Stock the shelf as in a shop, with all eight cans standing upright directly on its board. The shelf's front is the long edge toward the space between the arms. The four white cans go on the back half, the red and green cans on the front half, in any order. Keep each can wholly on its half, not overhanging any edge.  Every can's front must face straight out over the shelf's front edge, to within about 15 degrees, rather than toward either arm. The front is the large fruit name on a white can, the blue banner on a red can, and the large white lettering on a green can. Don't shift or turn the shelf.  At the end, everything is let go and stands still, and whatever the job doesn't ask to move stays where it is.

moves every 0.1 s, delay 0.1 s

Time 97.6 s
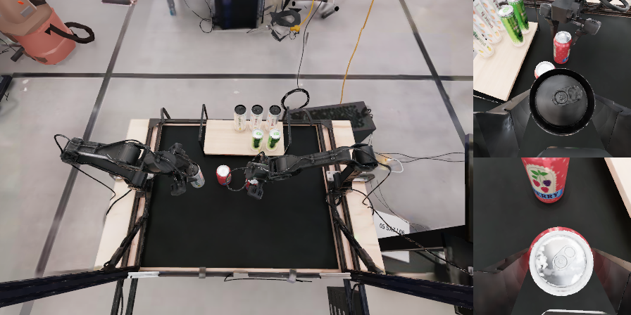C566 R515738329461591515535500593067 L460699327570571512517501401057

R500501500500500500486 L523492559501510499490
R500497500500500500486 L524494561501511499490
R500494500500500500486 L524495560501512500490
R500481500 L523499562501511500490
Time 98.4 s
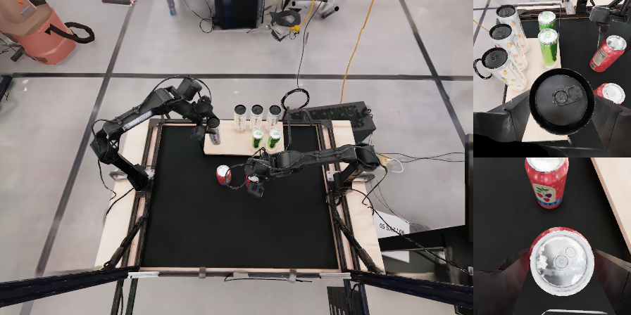C566 R514728329461591515535500594066 L477700377571570494491500400057

R500493500 L514524559500506500490
L512527551500505499490
L510525545500504499490
R500498500 L507520527
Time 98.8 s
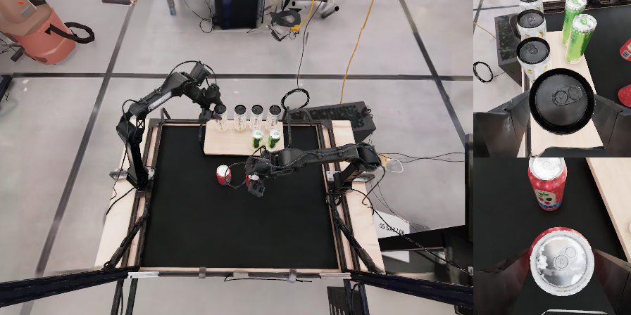C566 R515725329461591515535500594066 L482711399570571488484500401057

R500498500 L504515513
L503514503
L502512501
L501509500
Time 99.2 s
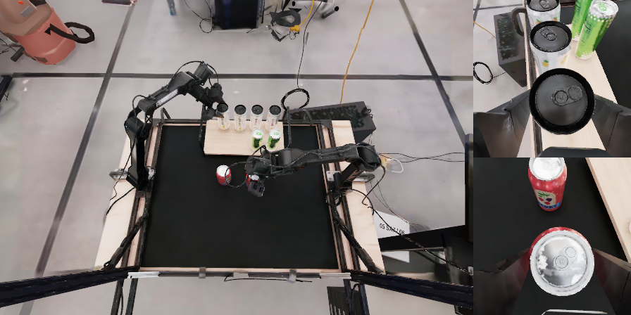C566 R515725329461591515535500594066 L483718405570570487483500402057

L500506500
L501503499
L501501498
hold
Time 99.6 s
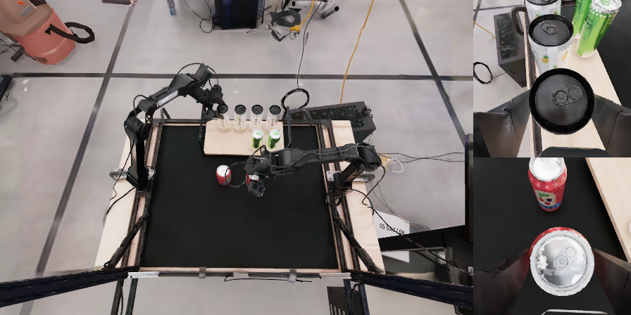C566 R515725329461591515535500594066 L483719405570570487483500402057

hold
R493498509 L500501500500500500515
R487496518 L501501500500500500515
R478493533 L501501500500500500512
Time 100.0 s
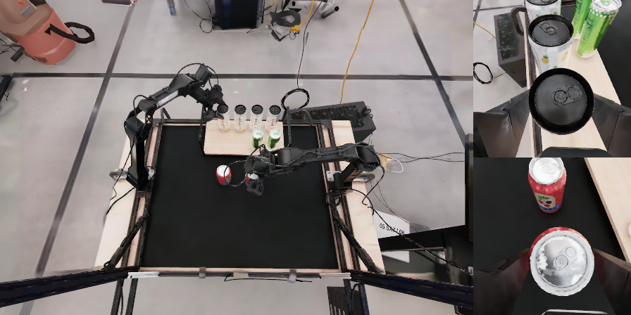C566 R513724331461591515535500594066 L483719405571570488483500402064

R473491544
R473490554 L497496500
R476490559501501500490 L494491501
R482492561 L488482502
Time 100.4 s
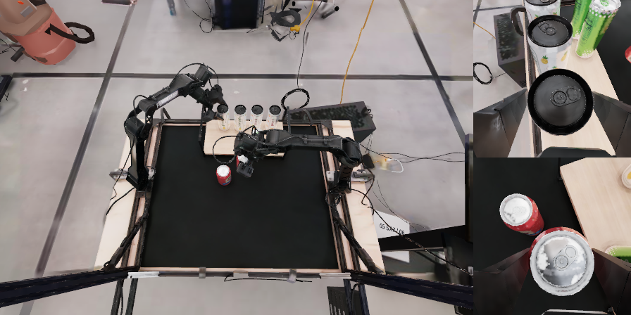C566 R502721350461591515536500593066 L483719405570570487482500402071

R488494563501502500490 L485475503
R494500553 L485476501
R497505543 L488480499500499501500
R498512524 L490485489500495506500
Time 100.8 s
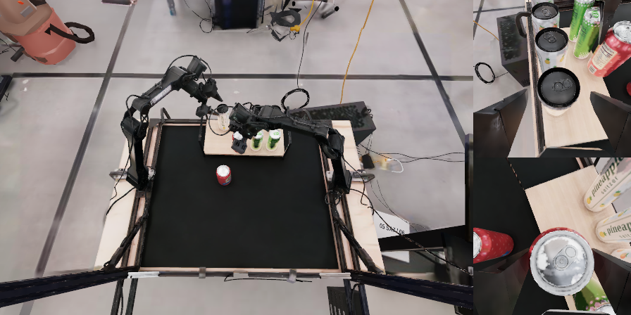C566 R498720373462591517538499592066 L477710406571570488483500401071

R499515511500500500490 L491487480501492509500
R499515502 L494494465501486512500
R499513500 L496499455500481514500
R500509500 L499505444498476513500
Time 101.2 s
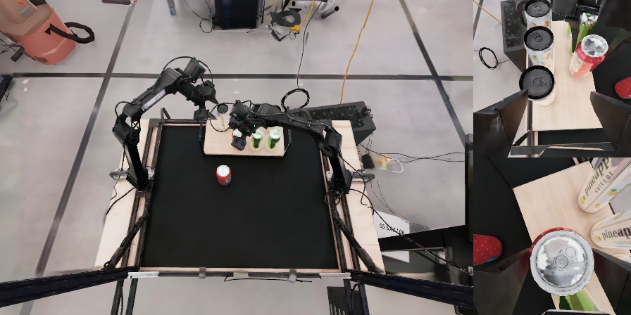C566 R498726377462591516538499593066 L475705395561579498496500400071

R500506500 L500510441497474511500
R500503500 L501513440497474508500
R500502500 L501514442497474507500
R500503500 L500515444497475504505
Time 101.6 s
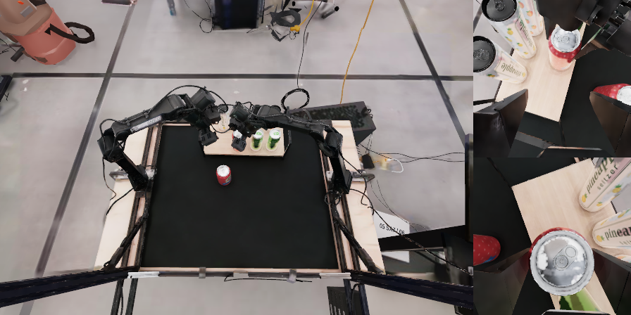C566 R498727377461591517538499593066 L475709371546588514530500405071

R500502500 L500515446497475502505
L500515447498476500500
L499514448500476498500
L498515450502478497500
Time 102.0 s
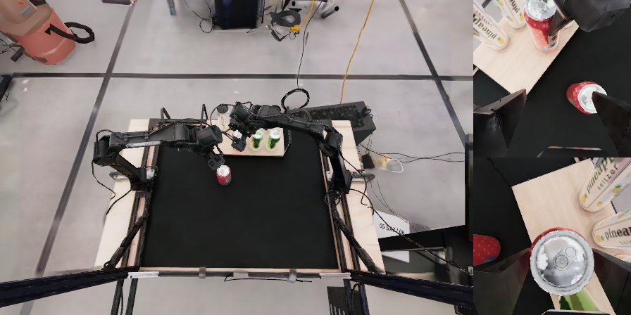C566 R498727377461591517538499593066 L475715349536589527561500420076

L498516450503479496500
L497517454504480496500
L497516458504482495500
L498512469504487496500
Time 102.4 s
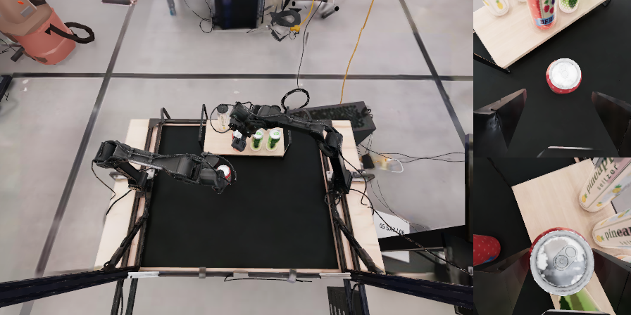C566 R498727377461591517538499593066 L475721329531585542580500441076

L499508477504491497500
L499504489503495499500
L500501496
hold
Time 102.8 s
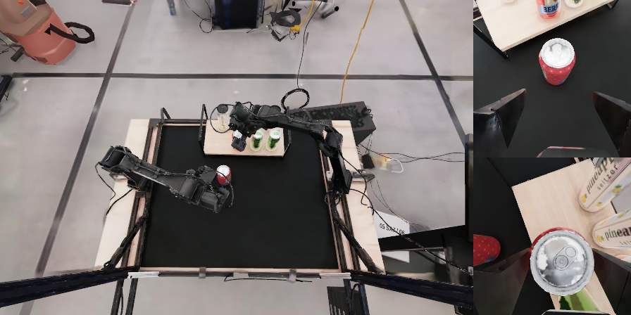C566 R498727377461591517538499593066 L474724321529582550587500450076

hold
hold
R500501500500501500515 L504506507
R500501500500501500515 L507511513
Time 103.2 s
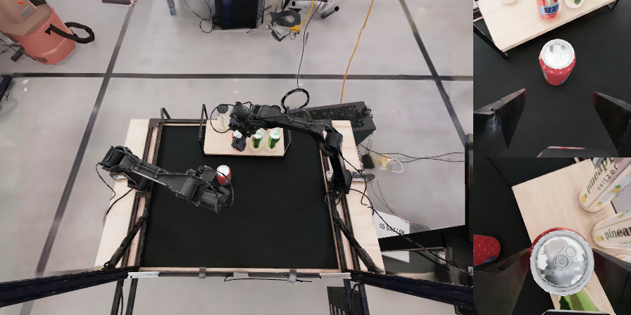C566 R498727377461591517538499592067 L475724322529581550587500450076

R500501500500500500512 L514519523
L518524529
R503494498 L517522527
R507490498 L514518522
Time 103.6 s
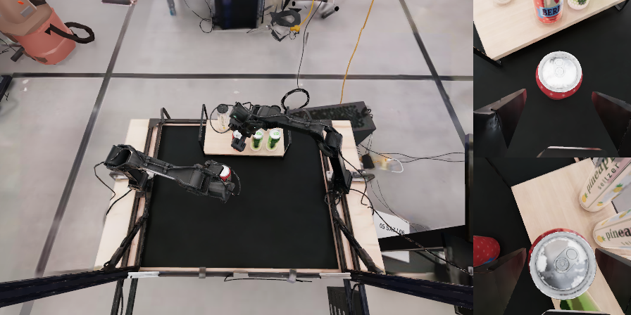C566 R498727377461591517539499592079 L480732331529582550587500450076

R512480495 L509513514
R516475493 L507510511
R520469489501500503500 L504506507
R522466487502500505500 L503503504
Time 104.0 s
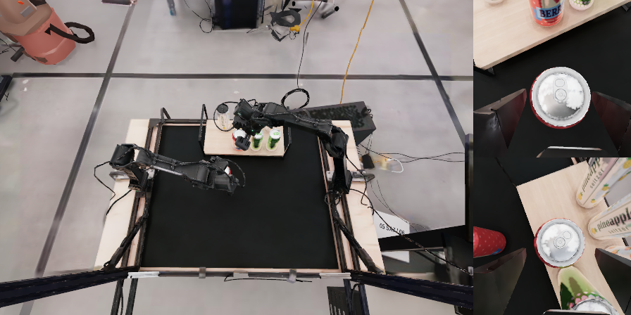C566 R503719375461590517538499592079 L483737337529582550587500450076

R526472481503501508500 L502502502500501499475
R528479477504502510500 L502501501500501499475
R538485468505503512500 L500501500500500500485
R548488462506505514500 L500500500500500500486
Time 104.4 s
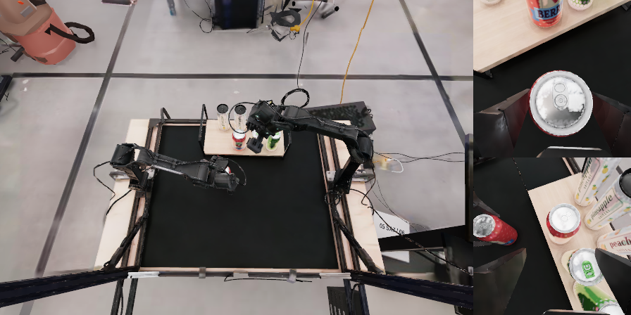C566 R514708367451584522540500592079 L484738338530582550586500449066

R554493458507504516500 L500497500500500500486
R555496459507504517500 L500494500
R556498460508501518500 L500482500
R556498461509500520500 L500470501
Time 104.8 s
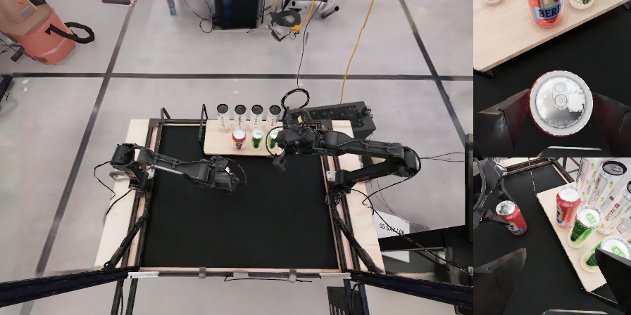C566 R535705350435569532544500590079 L483736338528582549586501449066

R551501467509496519500 L500466500
R546503473509493518500 L500469500
R533504481506493514500 L501481500
R523504486504494510500 L501492501
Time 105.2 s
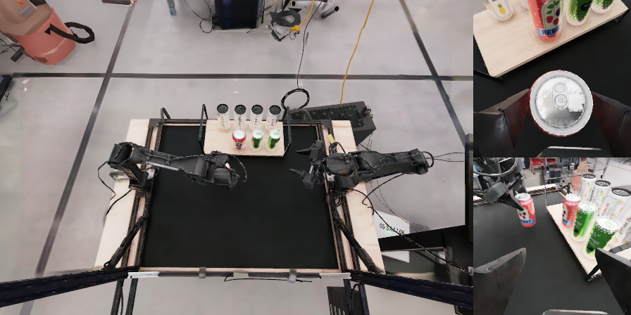C566 R555704338417545534538500592079 L484725338529582549586500449066

R512502494502497505500
R504501498
hold
hold
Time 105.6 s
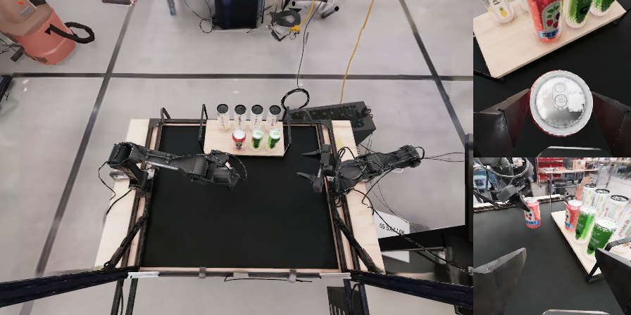C566 R560704335413538532534500594079 L484725338529582549586500449066

hold
hold
L499496510501505499490
L499493519501512499490
L497490531502519500490
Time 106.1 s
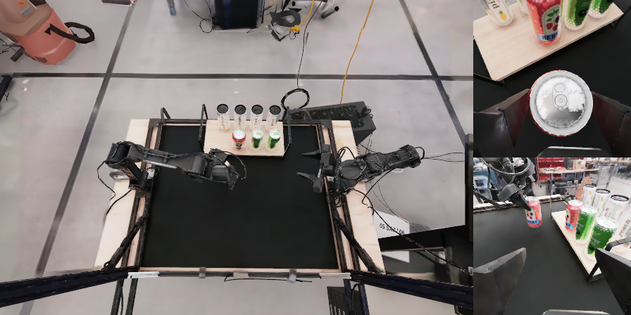C566 R560704335413538532534500594079 L483723340532582548584500445066

L496488536502523500490
L495489538502526500490
L495490538502528500490
L495494537501529500490
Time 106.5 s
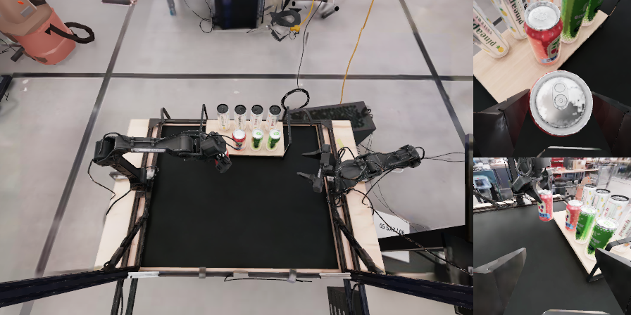C566 R560704335413538532534500594079 L482719355545581536562500422066

L494496537502530500490
L497499534501529500490
L500500533501529500490
L505505526501524500490
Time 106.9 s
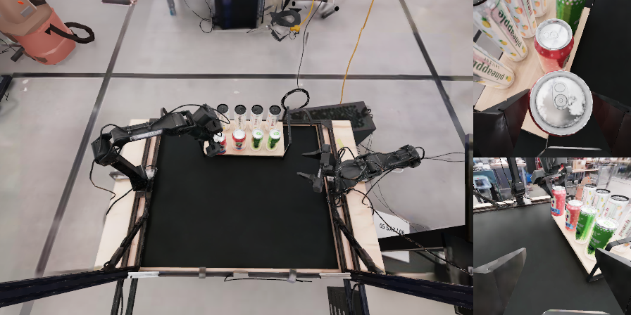C566 R560704335413538532534500594079 L479718370556582515526500404066

L510508520501518500490
L508512510500510500490
L504514505500505500490
L502515500
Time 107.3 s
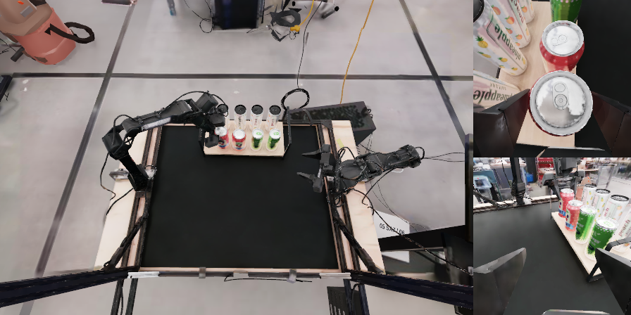C566 R560704335413538532534500594079 L482722377558582503505500400066

L501513500
L501510500
L501507500
L500504499
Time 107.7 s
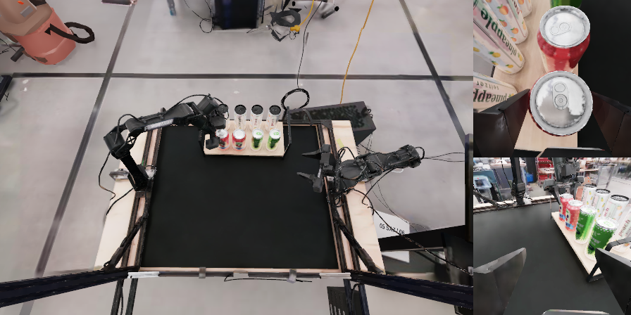C566 R560704335413538532534500594079 L482726377558582503504500400066

L500502499
hold
hold
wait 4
L500501500500500500515
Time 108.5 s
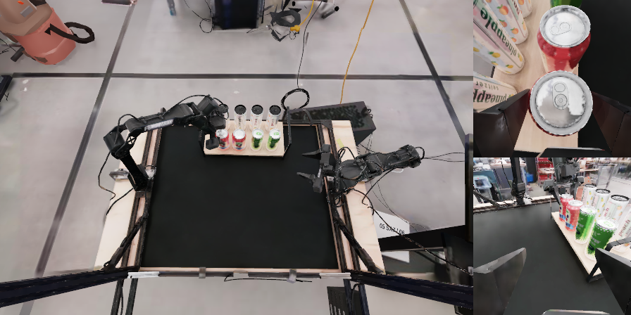C566 R560704335413538532534500594079 L482727377558581503504500400066

L500501500500500500515
L500501500500500500512
hold
L496495500
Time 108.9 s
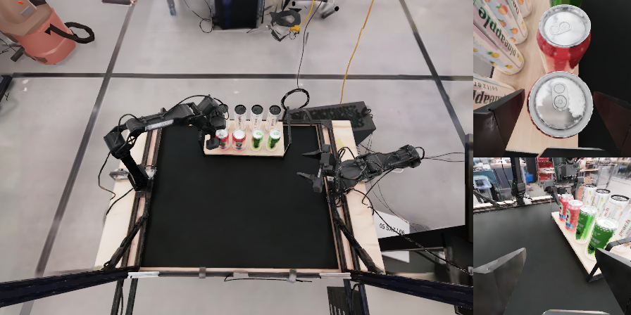C566 R560704335413538532534500594079 L482727377558581503504500400079

L493490499
L488481499
L483475500
L481476496
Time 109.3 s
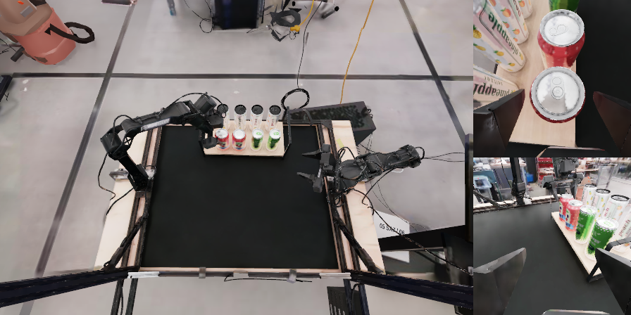C566 R560704335413538532534500594079 L479722377558581502504500400079

L482478493500499499500
L477479477500495497500
L471478464500492495500
L466482451500489492500
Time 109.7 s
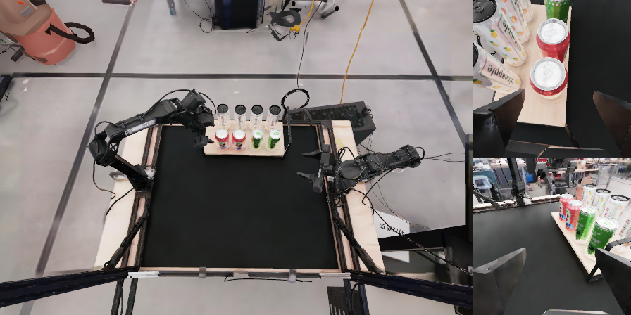C566 R560704335413538532534500594079 L471713371560580505508500400079

L465486447501488488500
L464490445501487484500
L462492447502486481500
L464496456504489478500
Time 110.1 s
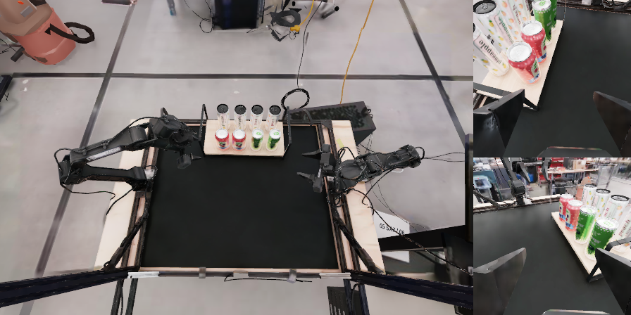C566 R560704335413538532534500594079 L457707349572567518524500403079

L466498464506493477500
L474501476506497481500
L480501484505499484500
L490501493502500491500
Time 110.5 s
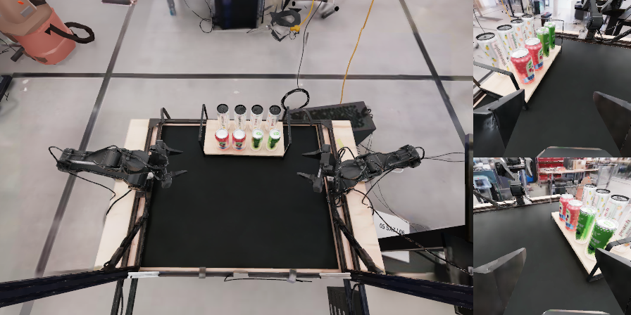C566 R560704335413538532534500594079 L445705335586541529532500405079

L497501498
hold
hold
hold
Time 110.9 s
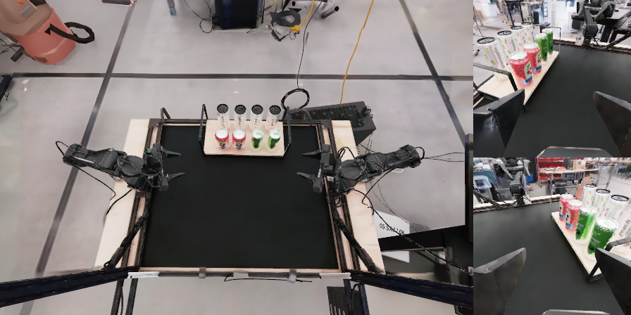C566 R560704335413538532534500594079 L443705334589536529531499405079

hold
hold
hold
hold
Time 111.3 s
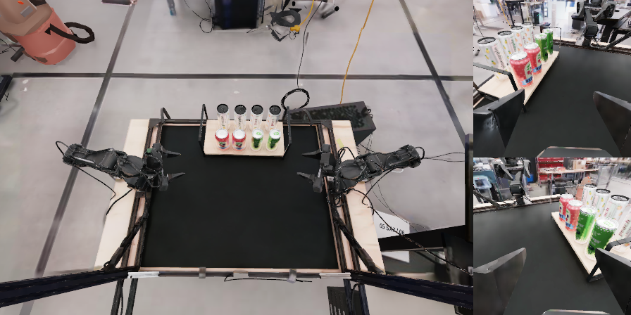C566 R560704335413538532534500594079 L443705334588536529531499405079

hold
hold
hold
hold
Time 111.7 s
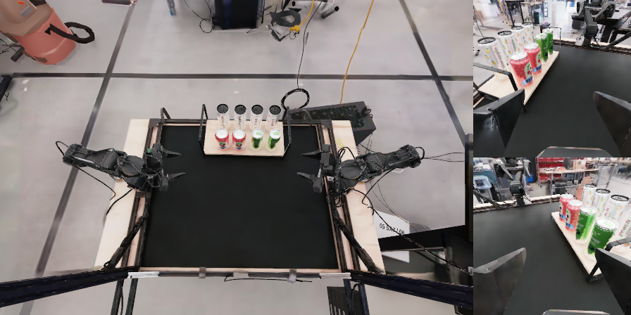C566 R560704335413538532534500594079 L443705334588536529531499405079

hold
hold
hold
hold
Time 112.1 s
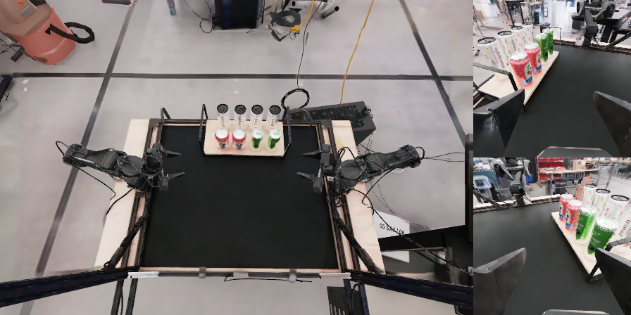C566 R560704335413538532534500594079 L443705334588536529531499405079

done
